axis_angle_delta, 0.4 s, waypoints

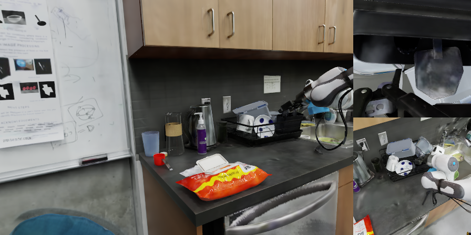R 669 -326 171, 82 3 -57, -4 100 0, 89. Camera -105 669 333, 91 -38 -14, -39 -92 -6

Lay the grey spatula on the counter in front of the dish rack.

position: -0.2 0.2 -0.1; rotation: 0.67 0.71 -0.24 0.5; gripper: 8.8
